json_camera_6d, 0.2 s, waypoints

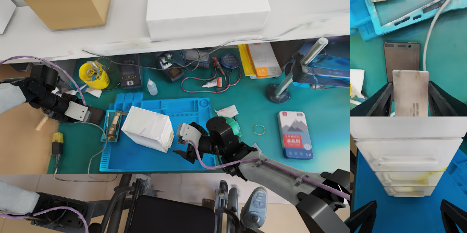R 17 88 642, -79 -2 61, 30 -89 35, 76. L -378 -10 721, 25 28 93, -28 94 -21, 42. Camera 698, -9 -39 -92
{"right": {"position": [0.017, 0.088, 0.642], "rotation": [-0.537, -0.462, -0.706, 0.297, -0.887, 0.354], "gripper": 0.076}, "left": {"position": [-0.378, -0.010, 0.721], "rotation": [0.928, 0.207, -0.310, -0.279, 0.937, -0.211], "gripper": 0.042}}

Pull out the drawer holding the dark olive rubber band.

{"right": {"position": [0.004, 0.089, 0.646], "rotation": [-0.546, -0.462, -0.699, 0.298, -0.887, 0.353], "gripper": 0.076}, "left": {"position": [-0.373, -0.013, 0.739], "rotation": [0.929, 0.202, -0.310, -0.276, 0.937, -0.214], "gripper": 0.032}}
